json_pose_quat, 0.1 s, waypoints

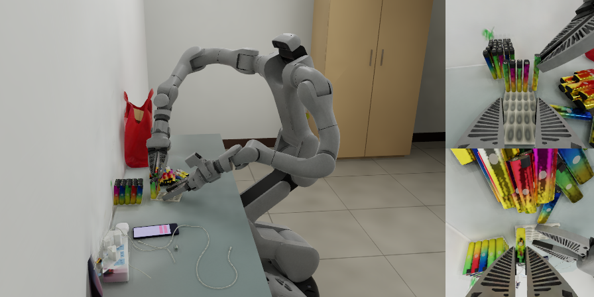R 405 -82 80, 33 61 -71, -84 54 7, 19. L 383 -11 20, 72 -45 -52, -53 -85 0, 65. Base. Camera 909 1592 826, -41 -85 -34, -90 44 0
{"right": {"position": [0.405, -0.082, 0.080], "rotation": [0.314, -0.433, 0.818, 0.209], "gripper": 0.019}, "left": {"position": [0.383, -0.011, 0.020], "rotation": [0.135, 0.838, -0.241, 0.470], "gripper": 0.065}, "base": [0.000, 0.000, 0.000]}

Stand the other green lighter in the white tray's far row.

{"right": {"rotation": [0.315, -0.432, 0.819, 0.209], "gripper": 0.014}, "left": {"position": [0.382, -0.011, 0.017], "rotation": [0.132, 0.841, -0.235, 0.469], "gripper": 0.062}, "base": [0.000, 0.000, 0.001]}
